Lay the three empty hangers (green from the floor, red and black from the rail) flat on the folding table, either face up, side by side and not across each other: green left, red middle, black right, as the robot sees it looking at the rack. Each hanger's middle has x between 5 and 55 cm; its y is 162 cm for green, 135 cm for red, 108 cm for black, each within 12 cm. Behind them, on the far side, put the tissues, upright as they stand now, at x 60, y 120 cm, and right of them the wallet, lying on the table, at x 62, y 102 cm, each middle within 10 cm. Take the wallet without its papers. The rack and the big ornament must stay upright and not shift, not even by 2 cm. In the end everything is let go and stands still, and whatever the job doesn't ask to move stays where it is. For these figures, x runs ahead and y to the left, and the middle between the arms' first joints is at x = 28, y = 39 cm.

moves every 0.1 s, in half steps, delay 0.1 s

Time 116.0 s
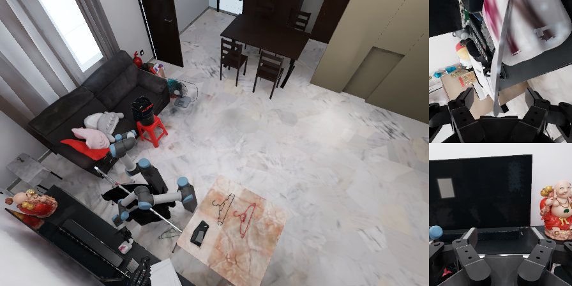C558 R199999523453506412412505547072 L280999328557542429500586551072

L507494491
L506494492
L505494494
L502492494
L502492494
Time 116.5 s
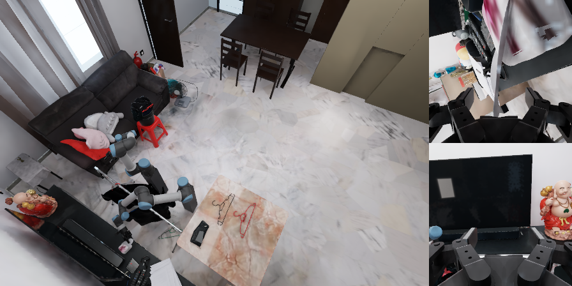C558 R199999523453506412412505547072 L281999327556542429500586551072

L501492496
L501494496
L501496498
hold
hold
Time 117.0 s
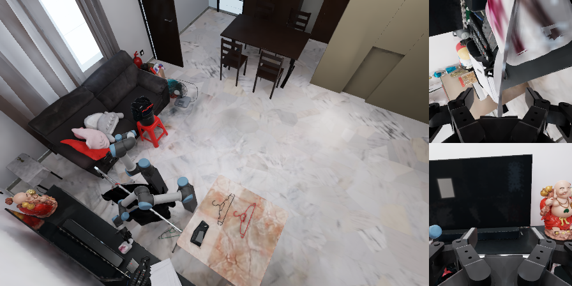C558 R199999523453506412412505547072 L281999327556542429500586551072

hold
L499502502498502499460
L499502502498502499460
L499502502500502500460
hold
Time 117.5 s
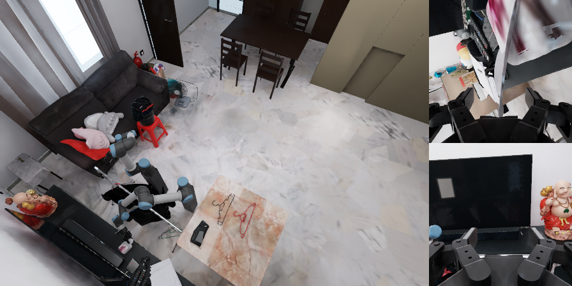C558 R199999523453506412412505547072 L281999326556542429500586551066

L499502502500500500460
L499500502500500500460
L499500502500500500468
L499500502500500500468
L499500502500500500478
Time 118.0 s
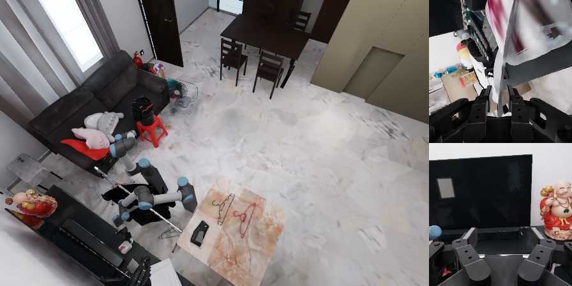C558 R199999523453506412412505547072 L281999327556542428500586551015

L500500500500500500491
L500500500500500500493
L500500500500500500494
L500500500500500500494
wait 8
L500490500
L500480500
L500440500
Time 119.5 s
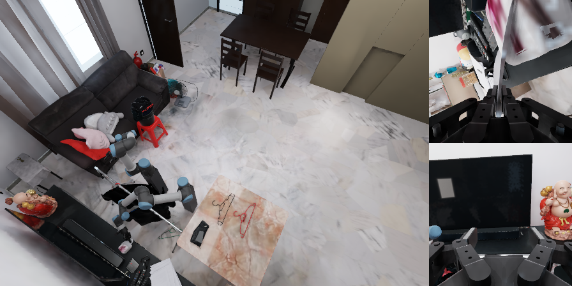C558 R199999523453506412412505547072 L281999327556542428500586551005

L500402500
L500410500
L500430500
L500458500
L502478501
